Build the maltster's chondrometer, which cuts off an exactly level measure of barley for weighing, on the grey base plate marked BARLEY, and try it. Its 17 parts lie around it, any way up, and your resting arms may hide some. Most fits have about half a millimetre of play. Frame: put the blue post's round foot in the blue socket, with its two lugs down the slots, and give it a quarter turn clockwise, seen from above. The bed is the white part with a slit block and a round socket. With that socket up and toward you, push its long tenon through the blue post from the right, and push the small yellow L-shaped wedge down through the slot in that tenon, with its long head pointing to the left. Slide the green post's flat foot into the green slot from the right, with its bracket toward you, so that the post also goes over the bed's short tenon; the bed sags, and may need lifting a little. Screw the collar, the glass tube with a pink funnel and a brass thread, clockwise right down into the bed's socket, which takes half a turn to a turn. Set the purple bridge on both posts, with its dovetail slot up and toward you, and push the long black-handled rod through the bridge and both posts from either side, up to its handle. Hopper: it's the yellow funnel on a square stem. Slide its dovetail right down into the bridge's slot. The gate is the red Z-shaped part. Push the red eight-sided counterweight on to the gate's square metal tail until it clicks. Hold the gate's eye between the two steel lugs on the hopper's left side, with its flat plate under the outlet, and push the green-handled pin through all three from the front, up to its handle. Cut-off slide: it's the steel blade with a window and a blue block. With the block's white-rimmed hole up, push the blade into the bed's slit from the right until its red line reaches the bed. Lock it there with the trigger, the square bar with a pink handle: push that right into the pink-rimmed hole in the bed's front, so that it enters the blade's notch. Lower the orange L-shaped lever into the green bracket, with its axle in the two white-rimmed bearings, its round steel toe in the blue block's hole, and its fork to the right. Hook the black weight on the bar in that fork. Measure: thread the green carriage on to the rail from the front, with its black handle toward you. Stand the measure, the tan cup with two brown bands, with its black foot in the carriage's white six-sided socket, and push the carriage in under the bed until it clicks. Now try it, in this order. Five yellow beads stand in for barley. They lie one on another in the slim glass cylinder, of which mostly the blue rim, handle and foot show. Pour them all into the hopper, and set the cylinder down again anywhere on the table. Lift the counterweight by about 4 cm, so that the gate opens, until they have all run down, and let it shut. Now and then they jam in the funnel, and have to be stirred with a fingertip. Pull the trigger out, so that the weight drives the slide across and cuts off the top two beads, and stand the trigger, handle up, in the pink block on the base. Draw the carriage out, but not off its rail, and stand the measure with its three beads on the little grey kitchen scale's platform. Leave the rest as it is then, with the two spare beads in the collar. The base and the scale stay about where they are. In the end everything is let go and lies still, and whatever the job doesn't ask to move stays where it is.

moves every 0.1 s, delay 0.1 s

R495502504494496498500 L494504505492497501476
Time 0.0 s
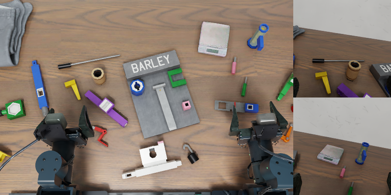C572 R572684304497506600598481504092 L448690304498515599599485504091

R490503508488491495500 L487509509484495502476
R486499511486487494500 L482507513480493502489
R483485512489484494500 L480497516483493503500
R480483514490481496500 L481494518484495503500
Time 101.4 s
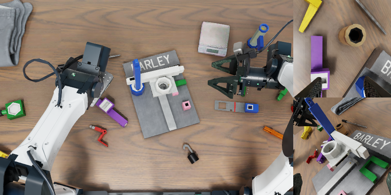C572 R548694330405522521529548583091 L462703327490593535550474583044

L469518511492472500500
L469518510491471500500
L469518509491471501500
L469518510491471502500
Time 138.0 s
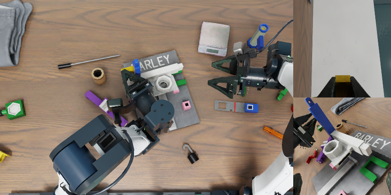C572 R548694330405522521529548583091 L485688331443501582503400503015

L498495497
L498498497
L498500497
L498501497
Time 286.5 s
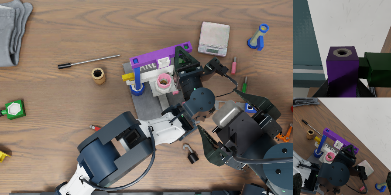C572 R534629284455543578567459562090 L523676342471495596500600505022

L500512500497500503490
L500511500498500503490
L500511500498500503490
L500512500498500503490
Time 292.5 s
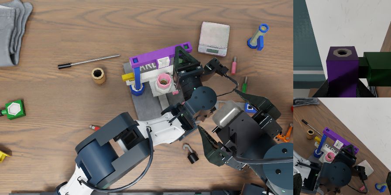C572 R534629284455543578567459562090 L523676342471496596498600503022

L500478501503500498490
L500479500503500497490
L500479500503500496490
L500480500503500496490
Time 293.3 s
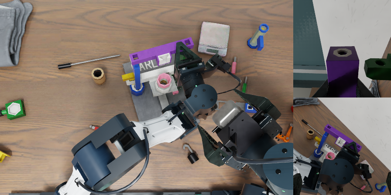C572 R534629284455543578567459562090 L523671342471495596500600505022

L500502500
L500502500
L500502500
L500502500
L500502500
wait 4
L500504500
L500506500499500501490
L501507499498500502490
L501509499498500503490
L500507499
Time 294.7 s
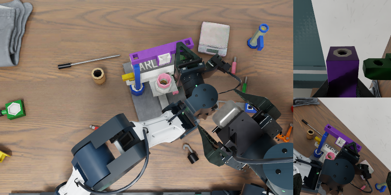C572 R534629284455543578567459562090 L523671342471495596497600504022

L500506499
L500506499
L500506499
L500506499
L500506499
L500506499
L500506499
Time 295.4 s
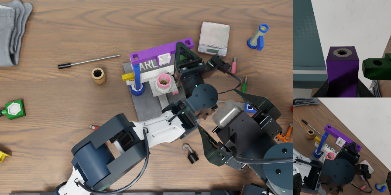C572 R534629284455543578567459562090 L523671342471495596498600504022

L500506499
L500506500
L500506500
L500506500
L500506500
L500506500
L500505500
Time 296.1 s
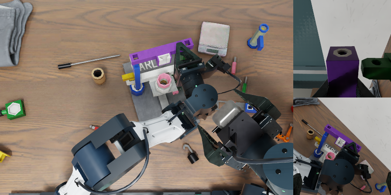C572 R534629284455543578567459562090 L523672342471496596497600504022

L500502500
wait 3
L499501499
L499503499
L499505499
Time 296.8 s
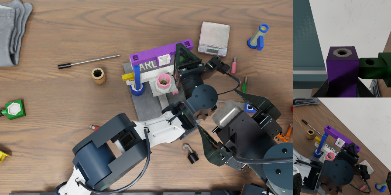C572 R534629284455543578567459562090 L523673342471496596497600504022

L500507499
L500506500
L500504500
hold
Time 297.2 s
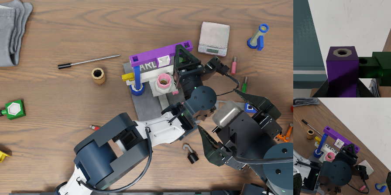C572 R534629284455543578567459562090 L523674342471496596497600504022

hold
hold
L500501500500500500514
L500501500500500500505
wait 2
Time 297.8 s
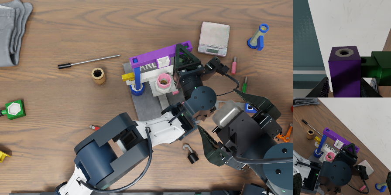C572 R534629284455543578567459562091 L523675342471496596497600503027

hold
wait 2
L497499499
L494499499
L494499499
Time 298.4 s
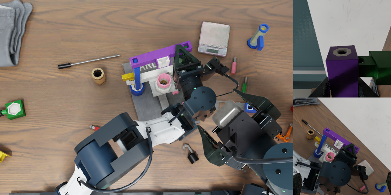C572 R534629284455543578567459562091 L522676342471496596496600503026

L495496500
L496493501
L497492501
L497492501
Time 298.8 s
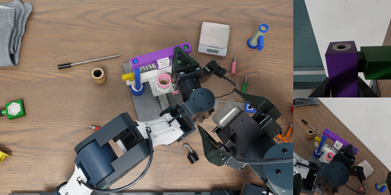C572 R534629284455543578567459562091 L522677342471496596495600502026

L497492501
L498492501
L499492500
L499492500
L499492500
L499492500
L499493500
L499494500
L499494500
L499494500
L500494500
L500494501
L500494501
L500495501
L500495500
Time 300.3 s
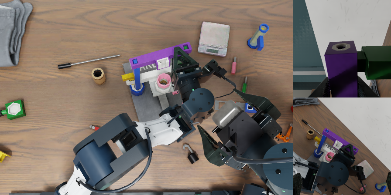C572 R534629284455543578567459562091 L521676342471496596496600503026

L500495500
L500495500
L500495500
L500496500
L501496500
L501496500
L501496500
L501496500
L501497500
L501497500
L501497500
L501497500
L501497500
L501497500
L501497500
L501497500500500500473
L501497500500500500473
L501496500501500500477
L501496500500500500478
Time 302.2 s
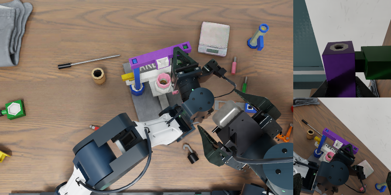C572 R534629284455543578567459562091 L521676342471496596496600503023

L500497501500500500478
L500496500
L501496500
L501497500
L500497501
L500497501
L501497500
L501497500
L500497500
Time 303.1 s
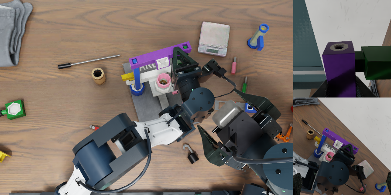C572 R534629284455543578567459562091 L521676342471497596496600503023

L500497500
L500497500
L500497500
L500497500
L500497500
L500499500
L500502500
L500504500500499501490
L500507500
L500509500
L499511500
L499514500
L499516500499499503490
L500517500499500503490
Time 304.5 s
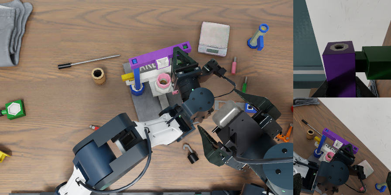C572 R534629284455543578567459562091 L521676342471496596497600503023

L500517500498500503490
L500516500498500503490
L500516500498500503490
L500516500
L500516500
L500516500498500503490
L500516500498500503490
L500515500
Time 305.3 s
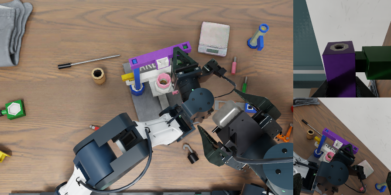C572 R534629284455543578567459562091 L521676341471496596497600503023

L500515500
L500515500
L500514500
L500514500
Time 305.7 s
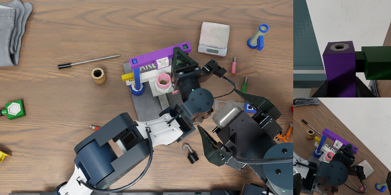C572 R534629284455543578567459562091 L521676342471496596497600503023

L500513500
L499512500
L499511500
L499511499
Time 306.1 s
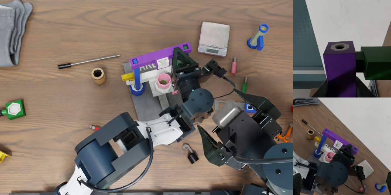C572 R534629284455543578567459562091 L522677342471496596497600503023

L499510499
L498510499
L498509499
L498509499
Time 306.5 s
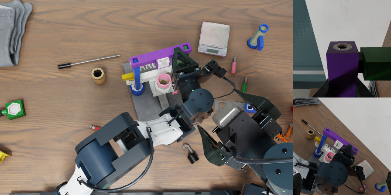C572 R534629284455543578567459562091 L522677342472496596496600503022

L498508499
L498507499
L498507500
L498506500
L499506499
L499505499
L499505500
L499504500
L499504500
L499504500
L499504500
L499503500
L499503500
L499503500
L499503500
L500503500
L500503500
L499502500
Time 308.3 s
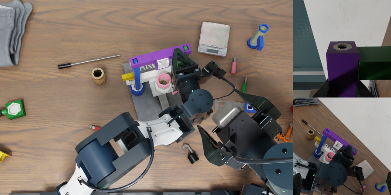C572 R534629284455543578567459562091 L522678342472496596496600503022

L499502500
L500502500500499500514
L500502499500499500514
L500503500500499500512
L500496500
L500496500
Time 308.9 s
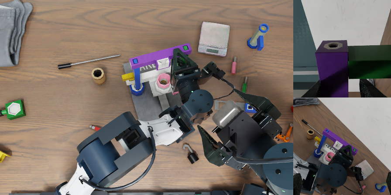C572 R534629284455543578567459562091 L521680342471497596496600502035

L500496500
L502497494
L505497487
L505497482
L506498480
L506498481
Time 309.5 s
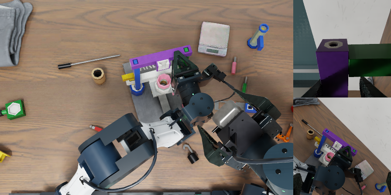C572 R534629284455543578567459562091 L522680338470496595497600503036

L507498481
L508498482
L508498482499503502500
L509498482499503502500
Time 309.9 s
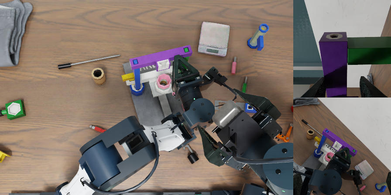C572 R534629284455543578567459562091 L522680336469496595497600503036

L510498481499503502500
L510497482500503501500
L507487492502502498500
L504484498502502496500
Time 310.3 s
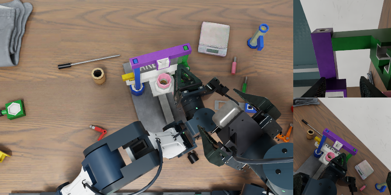C572 R534629284455543578567459562091 L523684331470497595492600500036

L504484499502502496500
L505483500503503495500
L505481500504503494500
L505482500503503495500
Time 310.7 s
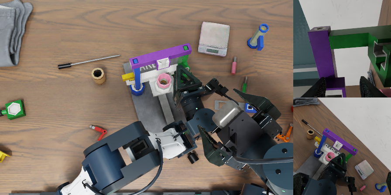C572 R534629284455543578567459562091 L523683331469497595492600500036

L505485500502502497500
L505485500502502497500
L504485500502502496500
L504488501502502497500
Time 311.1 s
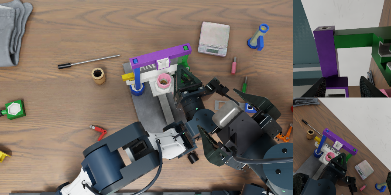C572 R534629284455543578567459562091 L524682330470497595493600501036

L503492501501501498500
L503497501
L502499500
L501499500
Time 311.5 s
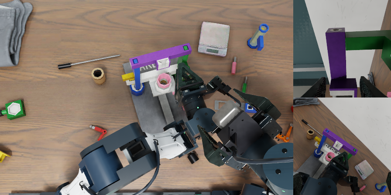C572 R534629284455543578567459562091 L524680331471497596495600502036

hold
hold
hold
hold
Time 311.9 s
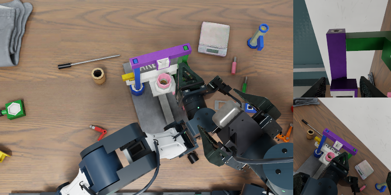C572 R534629284455543578567459562091 L525680331471497596494600502036

L488496493501506501521
L476492485501512503521
L472493483500514505510
L470497485498514508500
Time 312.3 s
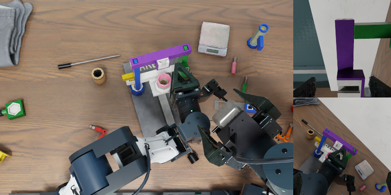C572 R534629284455543578567459562091 L519676327479495598495600504056

L467503487497515510500
L465506488497515511500
R495507503499501505500 L461507493496513511500
R491513506498502510500 L461510496495511512500
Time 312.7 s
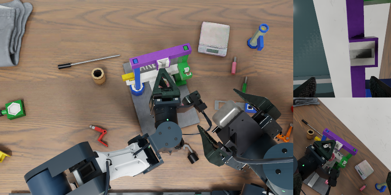C572 R534629284454542578568460561091 L507673322494496600488599503056

R488521508495503512500 L459512498494511513500
R492518505495502508500 L474512499495508510500
R491518504494502510500 L475516501493506510500
R488518505494502513500 L470522504490505512500
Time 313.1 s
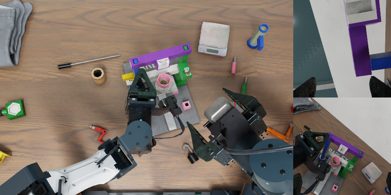C572 R529634287452539578573468561091 L497672322502501600480598499056

R488522507494502515500 L458523505489503512500
R487525507493501516500 L459520507488502510500
R486526507493501517500 L462524508486502510500
R486525505493500516500 L465526509485502509500
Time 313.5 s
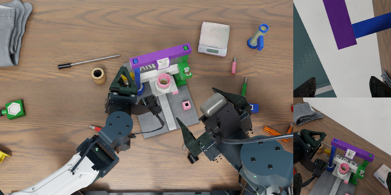C572 R525640290448533578579483560091 L481676324499514599470594486056

R485527506492499516500 L466525511484501507500
R484527507492499517500 L468523513483500505500
R485525506492499516500 L474515514486500503500
R483528506492498516500 L475513516486500501500
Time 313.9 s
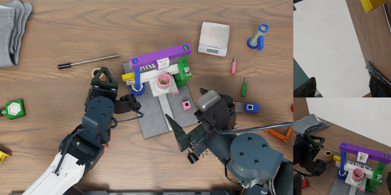C572 R519648293442526577580503560091 L467684328494535594465587466056

R482530508492497518500 L472517517483500500500
R485528506493497514500 L478518515485500500500
R483532506491496515500 L479522516483500499500
R479533508492496518500 L476525517480500497500
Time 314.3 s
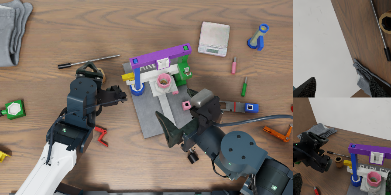C572 R514653296437518575578518560091 L459687331492548587468582452056

R485530506492496512500 L480521515485500498500
R485535506490495511500 L481521515485500495500
R483530507492495515500 L479526515481500494500
R482535508492494515500 L473530518478498491500
